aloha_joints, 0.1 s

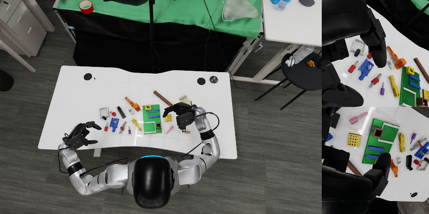R joints -29 -48 14 -5 6 1 55, 249 -93 205, -50 40 -77, 60 80 2, 89, tips -3 31 134, -6 137 129, -42 45 65. L joints 18 52 36 7 -17 -13 -55, 189 286 209, -8 -71 -70, -98 18 -7, 52, tips 11 -54 128, 9 -116 134, -36 -43 60. Camera -3 -33 1091, 36 0 -93, -2 -100 0
[0.318, 0.914, 0.620, 0.118, -0.291, -0.224, -0.952, 0.54, 0.011, -0.054, 0.128, 0.009, -0.116, 0.134, -0.036, -0.043, 0.060, -0.507, -0.838, 0.248, -0.087, 0.110, 0.016, 0.957, 0.89, -0.003, 0.031, 0.134, -0.006, 0.137, 0.129, -0.042, 0.045, 0.065]

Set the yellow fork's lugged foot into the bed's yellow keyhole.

[0.318, 0.914, 0.620, 0.118, -0.291, -0.224, -0.952, 0.50, 0.011, -0.054, 0.128, 0.009, -0.116, 0.134, -0.036, -0.043, 0.060, -0.673, -0.667, 0.490, 0.190, -0.100, -0.247, 0.976, 0.97, -0.003, 0.031, 0.134, -0.006, 0.137, 0.129, -0.042, 0.045, 0.065]
